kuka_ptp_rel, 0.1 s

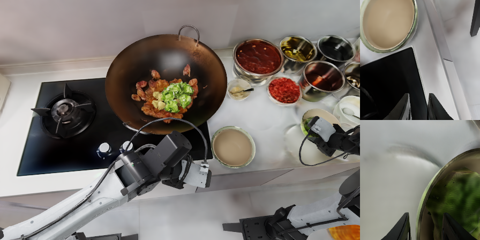R joints -52 102 62 -34 -31 -94, 293 -541 50, 55 12 -83, 64 -70 32, 30. L joints -58 89 73 -40 8 52, 198 -43 170, 19 -55 -82, -89 26 -37, 19. Camera 45 3 783, 45 -5 -89, -11 -99 0

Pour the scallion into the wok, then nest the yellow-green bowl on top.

L: PTP_REL {A1 1.32, A2 -2.89, A3 -2.45, A4 -0.86, A5 0.75, A6 1.03}
L: GRIP(18.6)
